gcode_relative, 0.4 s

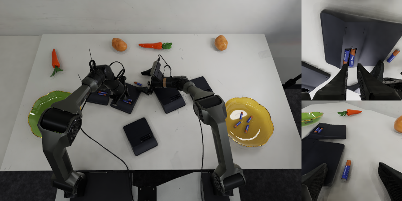R 490 40 22, 24 91 -33, 96 -26 -2, 94. L 378 111 62, -2 -31 -95, 97 -24 6, 15. Camera 5 -5 857, 41 -1 -91, -1 -100 0

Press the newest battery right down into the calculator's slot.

T2 G91 G1 X0.3 Y-1.3 Z-2.5 A1.9 B-0.5 C-1.0 S9.7
